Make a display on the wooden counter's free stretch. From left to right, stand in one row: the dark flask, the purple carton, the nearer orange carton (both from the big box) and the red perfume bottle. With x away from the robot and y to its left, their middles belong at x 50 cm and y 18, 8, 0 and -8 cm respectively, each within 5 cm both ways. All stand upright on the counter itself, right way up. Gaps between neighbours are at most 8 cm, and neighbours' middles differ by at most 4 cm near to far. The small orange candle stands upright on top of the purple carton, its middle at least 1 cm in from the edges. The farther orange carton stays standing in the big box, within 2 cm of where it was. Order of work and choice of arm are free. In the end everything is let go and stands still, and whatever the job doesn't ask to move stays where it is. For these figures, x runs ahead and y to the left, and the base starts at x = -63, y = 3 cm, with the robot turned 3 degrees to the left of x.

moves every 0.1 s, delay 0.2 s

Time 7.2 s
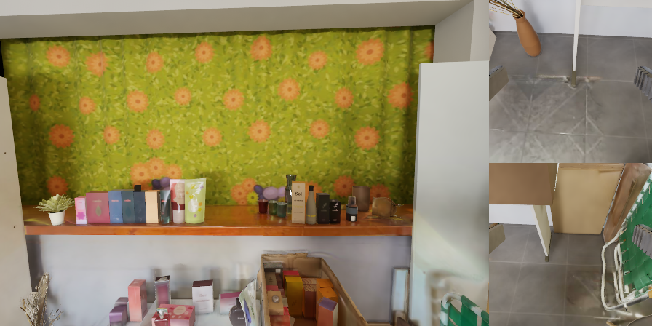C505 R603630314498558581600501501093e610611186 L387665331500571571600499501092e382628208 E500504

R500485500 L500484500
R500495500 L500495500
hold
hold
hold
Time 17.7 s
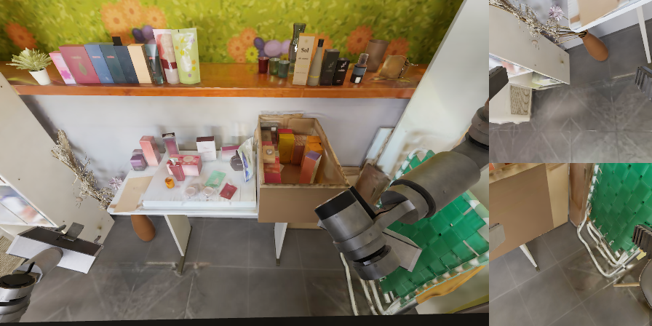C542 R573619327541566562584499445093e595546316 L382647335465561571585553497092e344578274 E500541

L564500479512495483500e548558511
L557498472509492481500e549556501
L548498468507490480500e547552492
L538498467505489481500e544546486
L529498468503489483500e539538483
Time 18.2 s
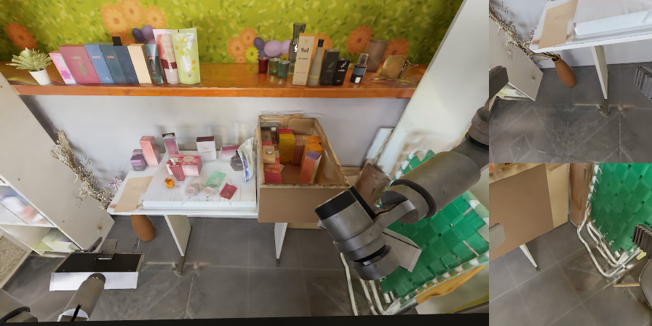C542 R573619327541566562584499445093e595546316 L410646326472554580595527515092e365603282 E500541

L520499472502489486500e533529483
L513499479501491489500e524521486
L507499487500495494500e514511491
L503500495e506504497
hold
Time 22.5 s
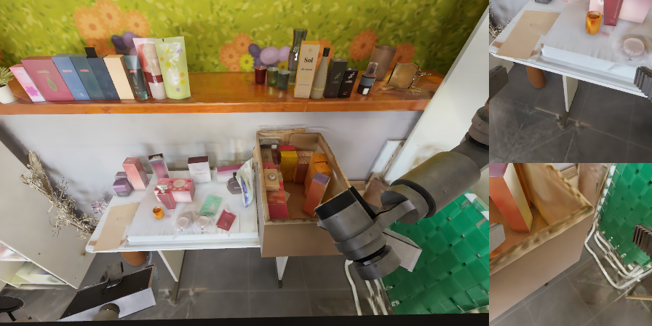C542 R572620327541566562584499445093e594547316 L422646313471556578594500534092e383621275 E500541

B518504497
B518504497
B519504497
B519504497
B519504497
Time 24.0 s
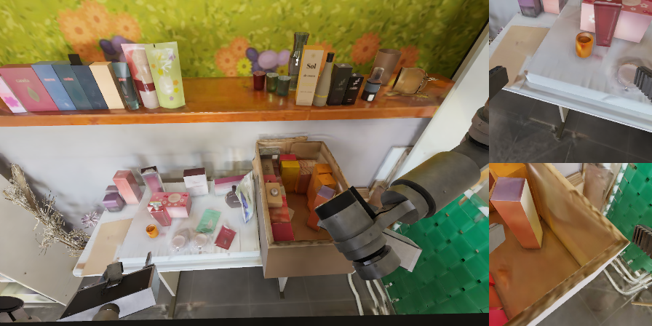C541 R573619327542566562583499444093e595546315 L423645314472556578594500533092e383620277 E500541

B519504497
B518504497
B518504497
B518504497
B518504497
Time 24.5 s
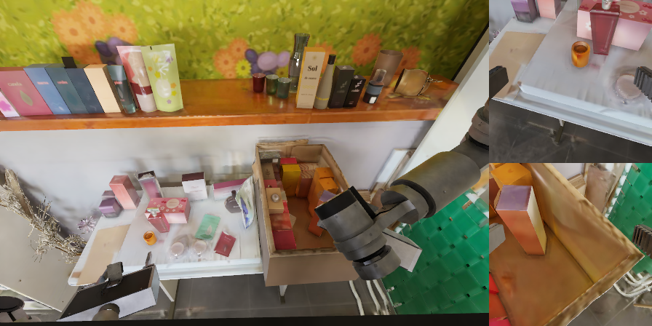C542 R575621329541566562584499445093e596548318 L425646315472556578594500534092e385622277 E500541

B518504497
B518504497
B518504497
B518504497
B518504497
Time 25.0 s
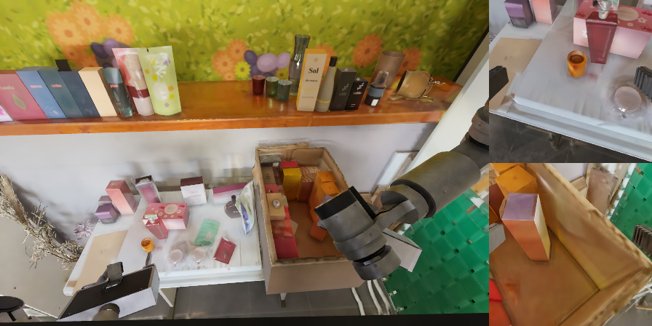C542 R574620328542566562583499444093e595547316 L423646315472556578594500533092e383621278 E500541

B518504498
B518504497
B518504497
B519504497
B519504497
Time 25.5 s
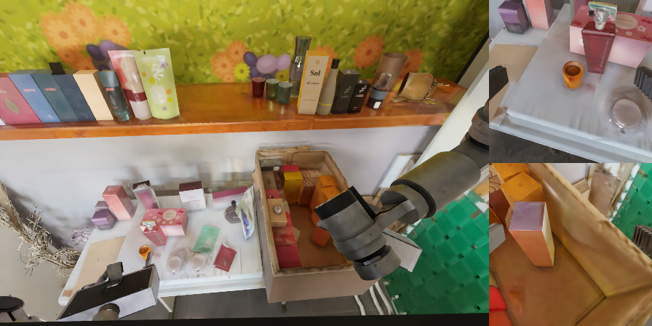C542 R575618327542566562583499445093e597545316 L425644313472556578594500534092e385619275 E500541

B519504497
B518504497
B518504497
B518504497
B518504497
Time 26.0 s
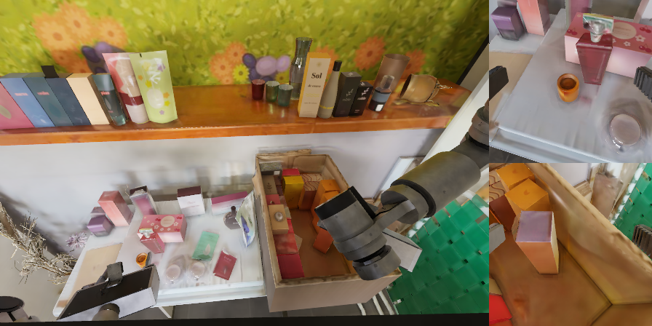C541 R575616332541566563584499446093e597543321 L425642316471556577594500535092e386617278 E500541

B518504497
B518504497
B518504497
B518504497
B518504497
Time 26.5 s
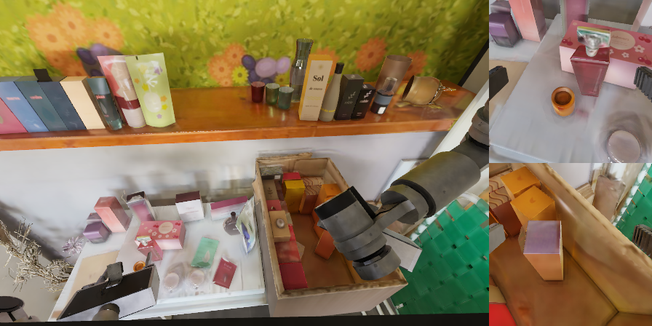C542 R577621329541566562584499445093e598548317 L427647314472556578594500534092e387622276 E500541

B518504497
B518504497
B518504497
B518504497
B519504497
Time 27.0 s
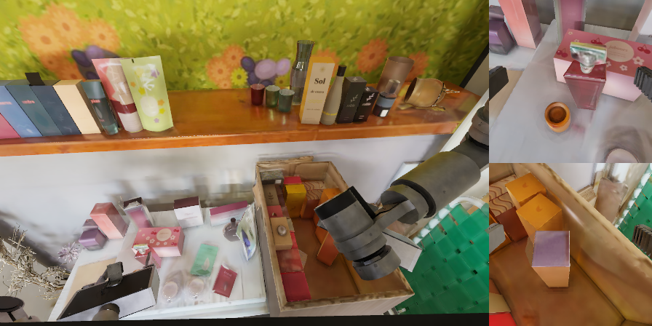C542 R577621332541566562584499445093e599548321 L427646318472556578594500534092e387622280 E500541

B519504497
B519504497
B518504497
B513503498
B508502499
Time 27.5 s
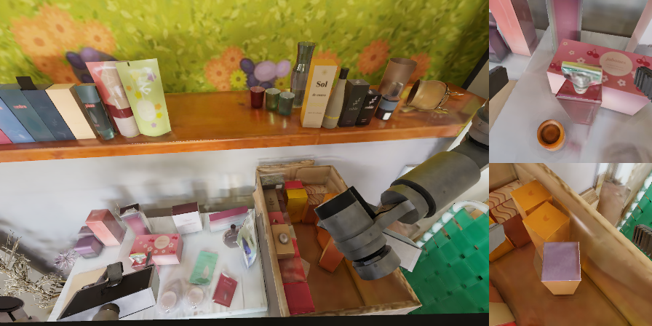C542 R576621325541566562584499445093e597548314 L426647311472556578594500534092e386622273 E500541

hold
hold
hold
hold
L500504501500501500471
L501509502500502500471
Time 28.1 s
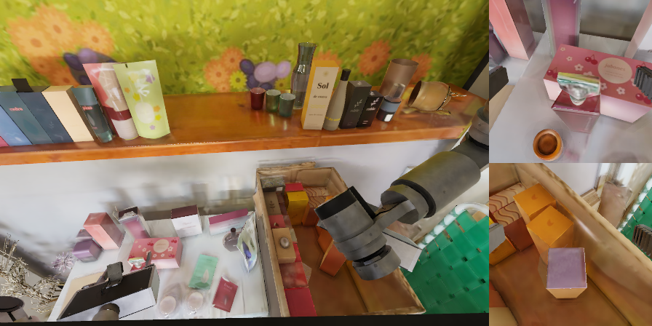C541 R574619332542566562583499444093e596546320 L424645318472556578594500533092e384620281 E500541

L500511502500502500481
L500511502500502500494
L501511502500503500500e489500491
L501511503e489500491
L500512502500502500500
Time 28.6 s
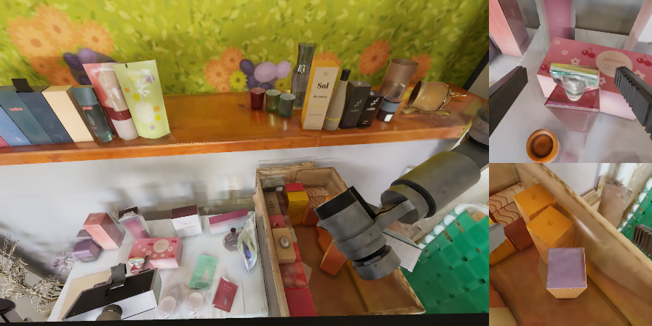C541 R574619332542566562583499444093e596546320 L425650319475556579595500530064e381619280 E500541

L501511502500503500500
L501511502
L500511503500502500500
L500511503501503500500
L501511503
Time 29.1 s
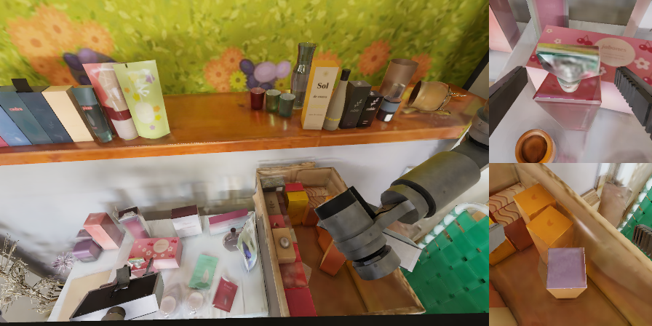C541 R574619332542566562583499444093e596546320 L425656321479557580597500525064e376619277 E500541

L501511502500502500500
L501511502500503500500
L500510503
L501509502500502500500
L501505501500502500460
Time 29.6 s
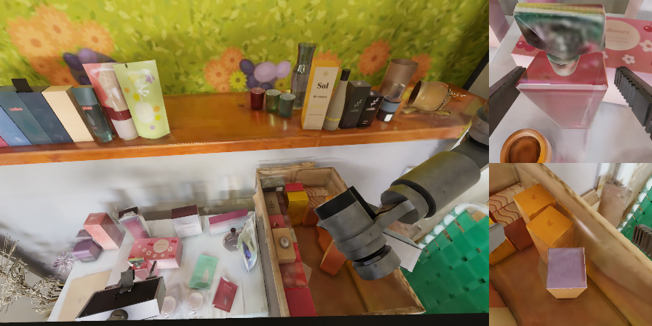C541 R574619332542566562583499444093e596546320 L426662322482556581598499522064e373618276 E500541

L500501501500501500460
L500500501500500500460
L500500500500500500460
L500499500500500500460
L499499500500500500460
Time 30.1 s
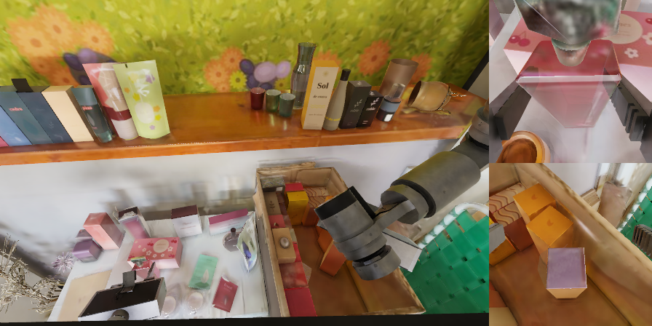C541 R574619332542566562583499444093e596546320 L426664322484556581598499520047e372617276 E500541

L500492500
L500483500
L500471500
L500463500
L500466500
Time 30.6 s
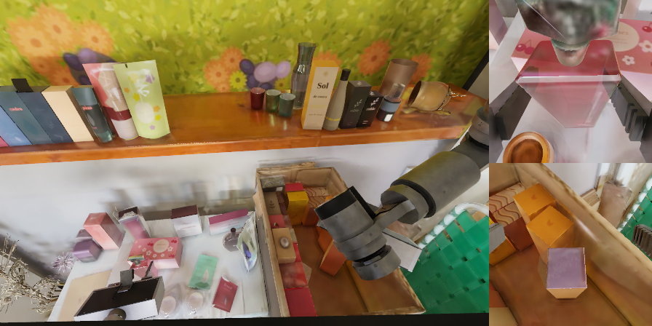C541 R574619332542566562583499444093e596546320 L425659322484556581598500520047e372617277 E500541

L500472500
L500486501
L500496501e501503497
Le500503495
hold
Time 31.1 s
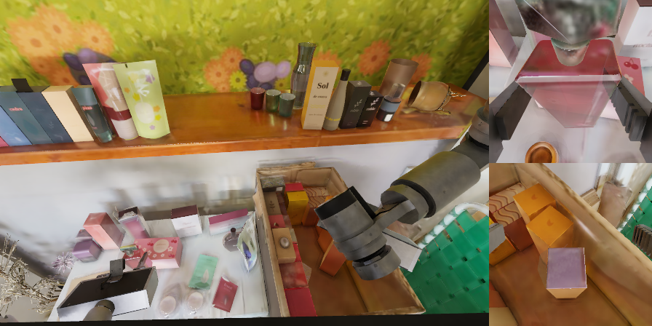C541 R574619332542566562583499444093e596546320 L425646322484556581598500520047e374616280 E500541

hold
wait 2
L508493506500502500490
L516486512500503500490
L527477521500506500490
L535471527500508500490
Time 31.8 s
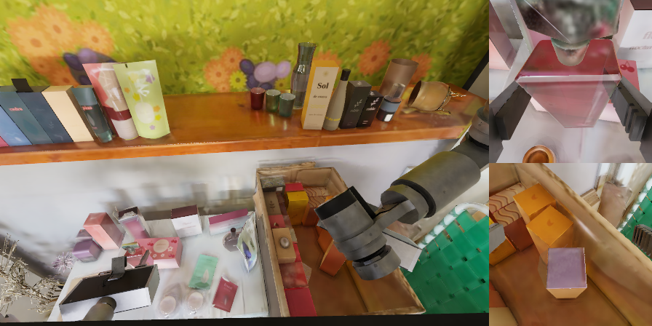C541 R574619332542566562583499444093e596546320 L428645324485556581598500518047e376616281 E500541

L538467529501509499490
L539467528500509500490e524487524
L539466528500509500490e526486523
L540467527500509499490
L540466526500509499490
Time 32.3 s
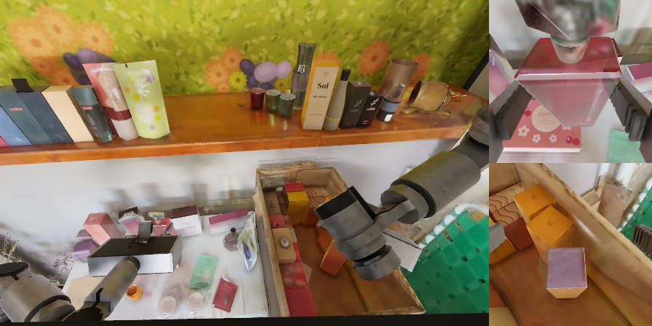C541 R574619332542566562583499444093e596546320 L446630338497557582600501503047e387609294 E500541

L539467525500508500490
L541465525501508500490
L542465524501509500490
L541465524500509500490
L541465523500509499490
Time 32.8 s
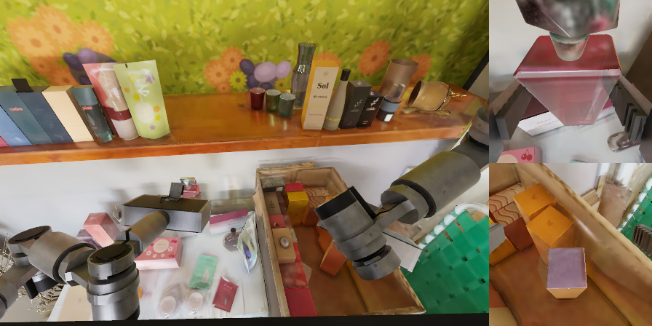C541 R574619332542566562583499444093e596546320 L467613352510557582599501487046e399598307 E500541

L542465522500509499490
L541466521500509500490
L543465520500509500490
L543465519501509500490
L543464519501509499490
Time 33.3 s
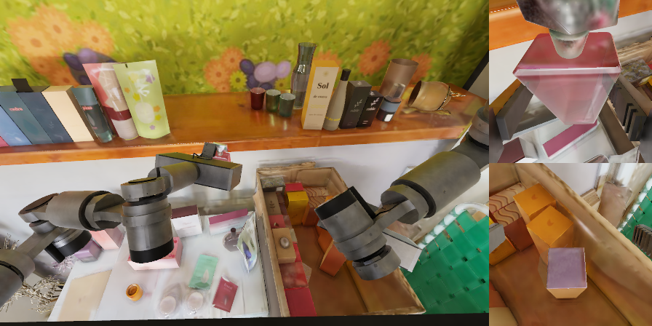C541 R574619332542566562583499444093e596546320 L488595365524557579596500471046e410583314 E500541

L543464519500508499490
L543464519500508500490
L543465518500509500490
L537470515500508499490
L531474512500506499490
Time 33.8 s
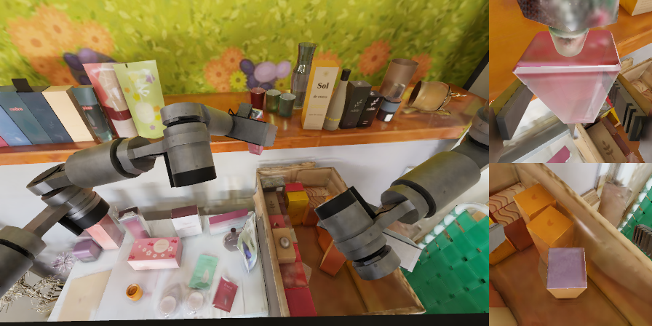C541 R574619331542566562583499444093e596546320 L511577376536557574590500456046e422567317 E500541

L521483509500504500490
L514489506501503500490
L510494507
L510495508500502500490
L509497510
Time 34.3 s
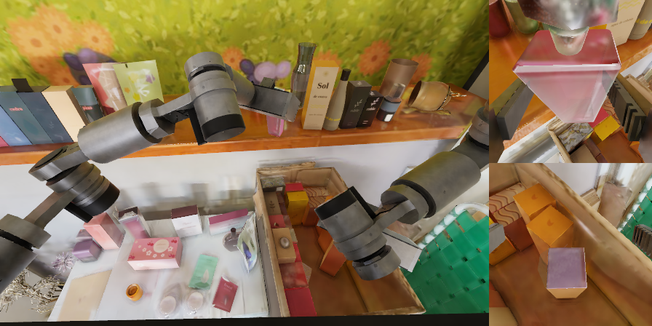C541 R574619331542566562583499444093e596546320 L523568382542556571586500449046e430558316 E500541

L508499510
L507501510
L506502511
L505504511
L504505511500501500490
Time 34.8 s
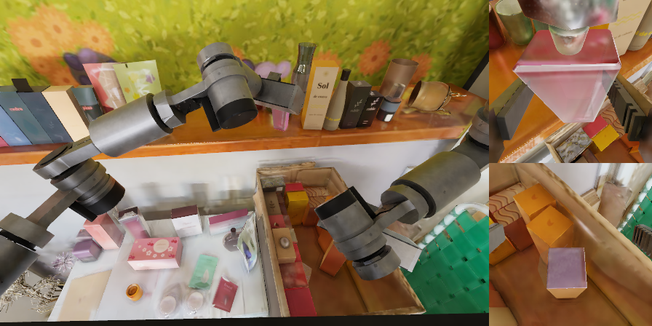C541 R574619331542566562583499444093e596546320 L527567388544556570585499448046e434556315 E500541

L504505511
L504505511
L504505511
L503505511
L504505511
